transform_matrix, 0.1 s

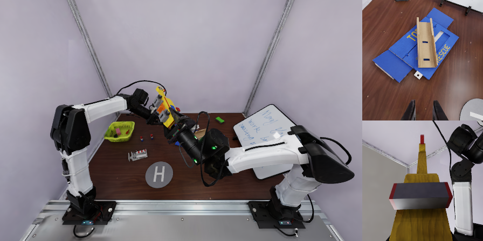R 186 48 390, 71 59 39, -6 60 -80, 44. L 392 120 186, 12 -72 -68, -95 -29 14, 21. Camera -171 0 651, 78 1 -63, 0 -100 -1
right matrix: 0.706 -0.063 0.706 0.186 -0.538 0.601 0.591 0.048 -0.461 -0.797 0.391 0.390; gripper: 0.044
left matrix: 0.297 -0.947 0.124 0.392 -0.628 -0.291 -0.722 0.120 0.720 0.137 -0.681 0.186; gripper: 0.021

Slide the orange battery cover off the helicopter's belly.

right matrix: 0.704 -0.062 0.707 0.186 -0.539 0.601 0.590 0.048 -0.462 -0.797 0.390 0.390; gripper: 0.000
left matrix: 0.264 -0.961 0.086 0.363 -0.611 -0.236 -0.756 0.147 0.746 0.148 -0.649 0.210; gripper: 0.019
